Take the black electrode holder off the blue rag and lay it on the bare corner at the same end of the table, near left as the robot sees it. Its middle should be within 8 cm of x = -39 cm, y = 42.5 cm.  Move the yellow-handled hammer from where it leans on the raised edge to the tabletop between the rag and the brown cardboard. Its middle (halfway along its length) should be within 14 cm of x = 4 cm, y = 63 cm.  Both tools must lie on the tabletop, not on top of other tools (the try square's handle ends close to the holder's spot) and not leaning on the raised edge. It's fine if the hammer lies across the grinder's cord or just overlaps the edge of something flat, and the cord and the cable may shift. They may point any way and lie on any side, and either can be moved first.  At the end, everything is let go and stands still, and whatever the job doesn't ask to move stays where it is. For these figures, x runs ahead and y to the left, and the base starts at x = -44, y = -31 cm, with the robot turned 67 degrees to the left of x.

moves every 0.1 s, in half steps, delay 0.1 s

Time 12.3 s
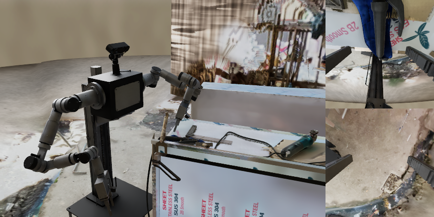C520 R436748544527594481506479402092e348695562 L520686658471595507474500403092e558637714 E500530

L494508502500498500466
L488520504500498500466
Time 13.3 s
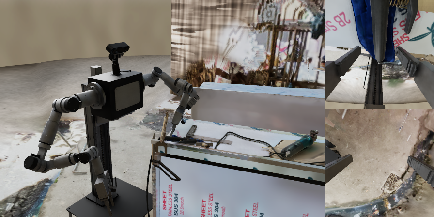C520 R436748545527594481506479402092e348695562 L514696659471595507476500403059e552654712 E500530

L491526501
L492526503e480540500
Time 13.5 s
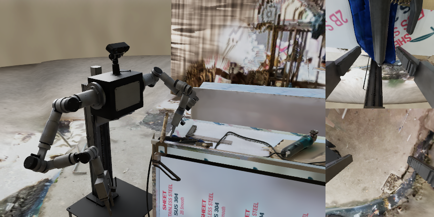C520 R436748545527594481506479402092e348695562 L513699660471595507476500403058e551658713 E500530

L492526503e476544498
L491524501
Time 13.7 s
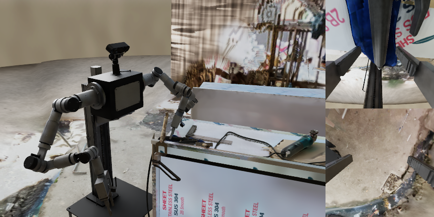C520 R436748545527594481506479402092e348695562 L512702660471595507476500403058e549661713 E500530

L494516502
L496510501
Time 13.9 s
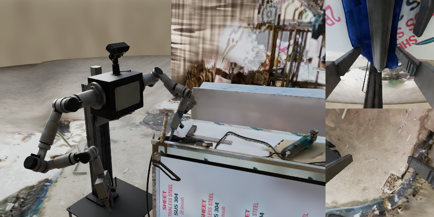C520 R436748545527594481506479402092e348695562 L512704660471595507476500403058e548663713 E500530

L497504500500500500460e490514497
L500500500500500500460e490512497
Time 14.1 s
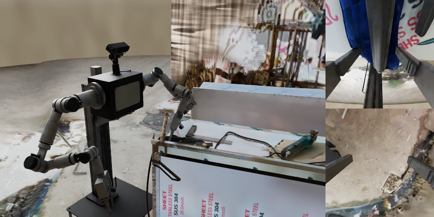C520 R436748545527594481506479402092e348695562 L511705660471595507476500403048e547664713 E500530

L500500500500500500460
L500500500500500500465
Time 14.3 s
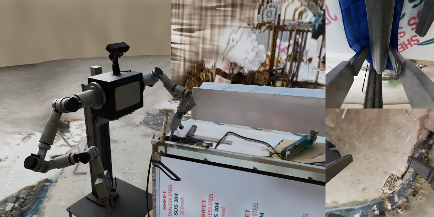C520 R436748545527594481506479402092e348695562 L511705660471595507476500403026e547665713 E500530

L500498500500500500475
L500498500500500500475
